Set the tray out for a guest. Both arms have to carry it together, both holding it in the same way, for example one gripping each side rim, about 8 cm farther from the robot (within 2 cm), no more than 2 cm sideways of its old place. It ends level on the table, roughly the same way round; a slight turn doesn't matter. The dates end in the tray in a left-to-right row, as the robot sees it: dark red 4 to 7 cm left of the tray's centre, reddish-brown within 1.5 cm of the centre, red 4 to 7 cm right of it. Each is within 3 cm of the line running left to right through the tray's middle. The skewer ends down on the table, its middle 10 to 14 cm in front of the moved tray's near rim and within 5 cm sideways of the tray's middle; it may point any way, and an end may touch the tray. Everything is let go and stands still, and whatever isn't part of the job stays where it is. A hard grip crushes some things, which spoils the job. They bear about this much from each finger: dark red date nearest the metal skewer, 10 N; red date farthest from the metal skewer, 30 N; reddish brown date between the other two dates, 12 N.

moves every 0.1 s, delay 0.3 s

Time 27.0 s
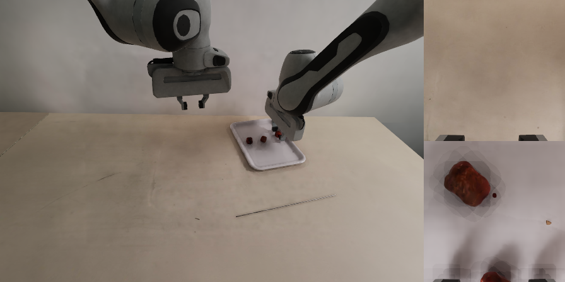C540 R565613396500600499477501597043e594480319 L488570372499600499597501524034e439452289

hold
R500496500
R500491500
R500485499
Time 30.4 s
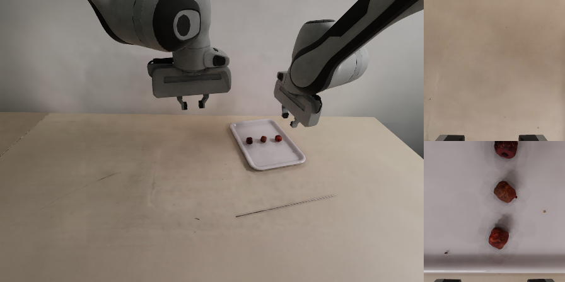C540 R573588388501600500477500597041e595461303 L488570372499600499597501524034e439452289

R540469483
R527478488
R518486491
R506494495
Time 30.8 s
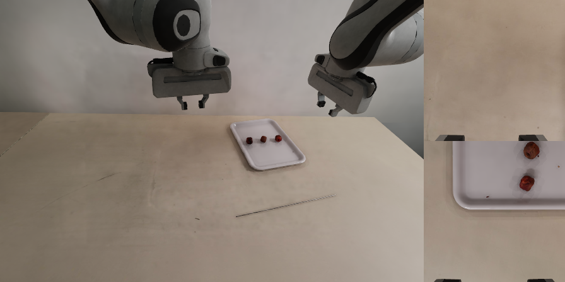C540 R594574380501600500477500597041e597451290 L488570372499600499597501524034e439452289

R501498498
R498500499
hold
hold
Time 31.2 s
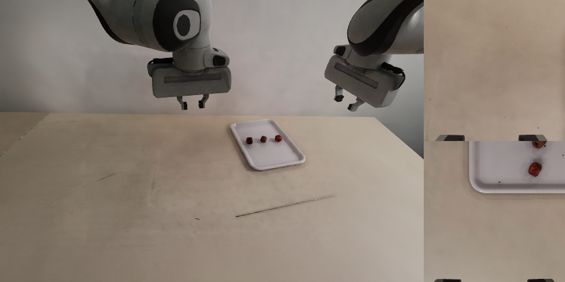C540 R599570378500600500477500597041e597448285 L488570372499600499597501524034e439452289

hold
hold
hold
hold
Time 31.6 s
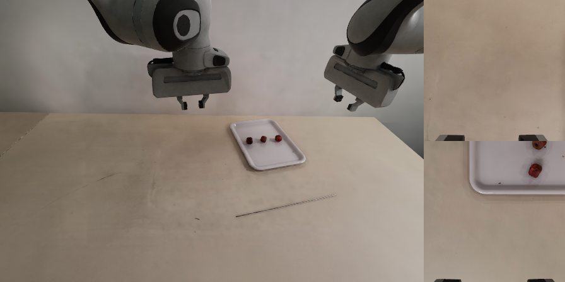C540 R599570378500600500477500597041e596448285 L488570372499600499597501524034e439452289

hold
hold
hold
hold
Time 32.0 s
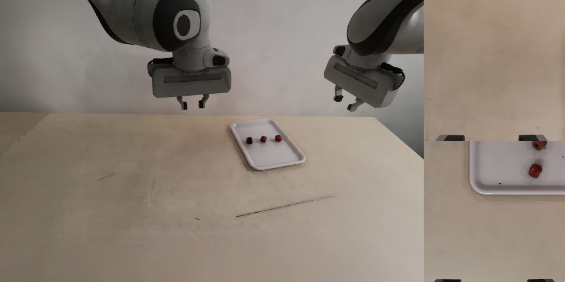C540 R599570378500600500477500597041e596448285 L488570372499600499597501524034e439452289

hold
hold
hold
hold
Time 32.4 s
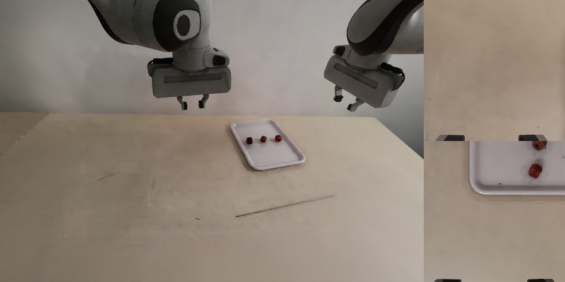C540 R599570378500600500477500597041e596448285 L488570372499600499597501524034e439452289

done
